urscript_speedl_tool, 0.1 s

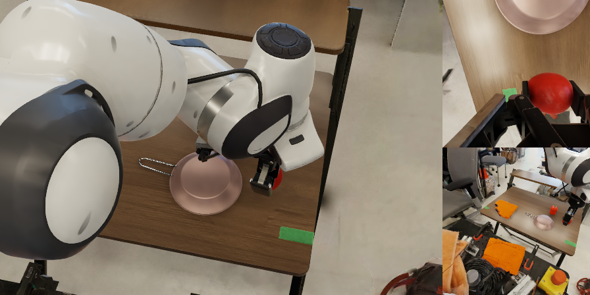R 83 897 485, 1 100 -1, 34 1 94, 46. Camera 987, 0 85 52, 100 0 0

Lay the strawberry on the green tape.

speedl(in_tool([-0.125, -0.083, 0.123, -0.03, -0.01, -0.01]), a=5)
rq_move(239)
